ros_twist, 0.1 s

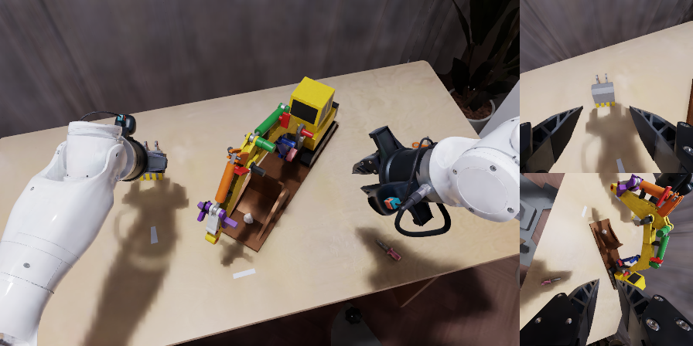R 376 -181 270, 49 25 -84, 77 33 55, 27. L 601 196 114, 52 -12 -84, -30 -95 -5, 73. Camera 84 62 819, 52 -12 -84, -23 -97 0

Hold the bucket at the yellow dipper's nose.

right_twist: {linear: {x: -0.036, y: -0.049, z: -0.066}, angular: {x: 0.35, y: 0.18, z: -0.64}}
right_gripper: {position: 0.028}
left_twist: {linear: {x: 0.094, y: 0.031, z: -0.101}, angular: {x: -0.01, y: 0.26, z: 0.32}}
left_gripper: {position: 0.074}
